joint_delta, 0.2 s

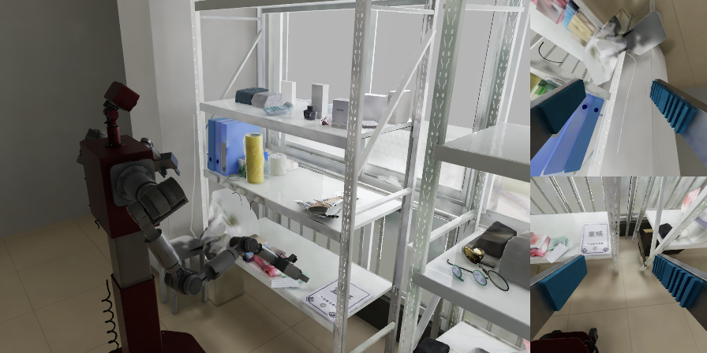R joints 114 -87 73 76 -7 -53 -159, 516 -391 -89, 74 -3 -68, -3 -100 2, 74. L joints 29 30 -24 -120 -37 96 77, 400 539 94, 53 37 -76, -72 67 -17, 74. Torso joints 224. Base. Head 0 39. Camera -401 -1408 825, 56 76 -34, 80 -59 0

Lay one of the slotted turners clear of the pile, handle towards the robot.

R500500500498500502500500 L504501500501503500500500 T497 B500500500
